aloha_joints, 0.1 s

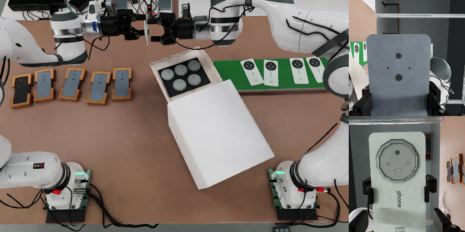R joints 3 35 45 -94 95 137 -42, 525 111 400, -2 100 -1, 0 -1 -100, 89. L joints 3 13 -21 -117 -97 106 41, 551 123 402, 2 -100 0, 0 0 100, 73. Camera -76 3 1047, 35 2 -94, -1 -100 -2
[0.056, 0.232, -0.365, -2.041, -1.694, 1.858, 0.716, 0.82, 0.052, 0.610, 0.788, -1.641, 1.654, 2.387, -0.730, 0.99]

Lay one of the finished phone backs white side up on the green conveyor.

[0.058, 0.224, -0.364, -2.051, -1.694, 1.856, 0.715, 0.70, 0.052, 0.610, 0.788, -1.641, 1.654, 2.388, -0.730, 1.00]
